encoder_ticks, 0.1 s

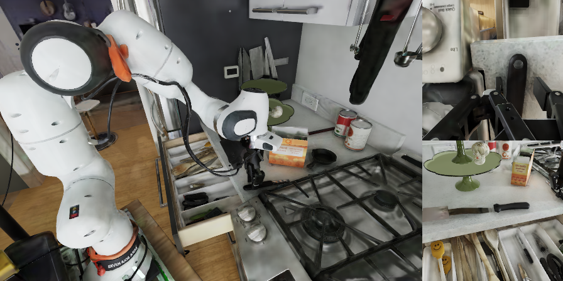R joints -20 0 5 -138 -6 136 18, 453 -139 24, -9 -6 -99, 49 87 -10, 42. Camera 28 -482 592, 50 66 -56, 75 -65 -10
1817,2053,2106,481,1975,3590,2257,42

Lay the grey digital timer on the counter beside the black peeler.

1821,1983,2111,467,1975,3543,2302,42
